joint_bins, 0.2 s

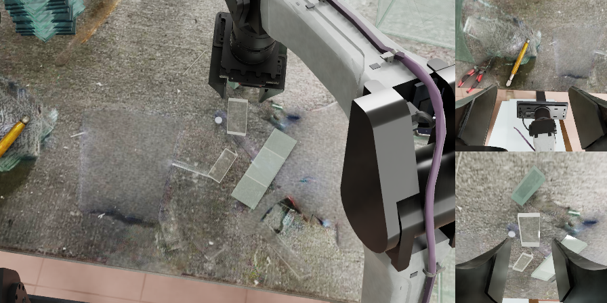R joints 29 120 97 -56 5 27, 363 -24 56, 21 1 -98, 4 -100 0, 50. L joints 12 86 110 -88 4 10, 272 278 296, 43 1 -90, 1 -100 -1, 87. Camera 1 2 699, 38 -2 -93, 13 -99 8

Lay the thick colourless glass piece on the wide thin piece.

128 127 128 128 128 129 149 128 128 128 128 128 128 255
